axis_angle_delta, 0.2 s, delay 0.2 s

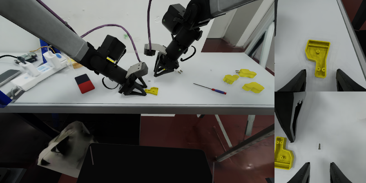R 379 -60 52, 2 48 -88, 100 -8 -1, 24. L 313 -6 14, -9 -82 -57, -100 9 3, 38. Camera -6 4 338, 69 3 -72, 3 -100 -2

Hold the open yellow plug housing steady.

right position: 0.0 0.4 -0.7; rotation: 0.88 -0.20 -0.44 2.1; gripper: 2.4
left position: 0.0 -0.1 0.0; rotation: -0.06 -0.80 0.59 0.2; gripper: 0.7
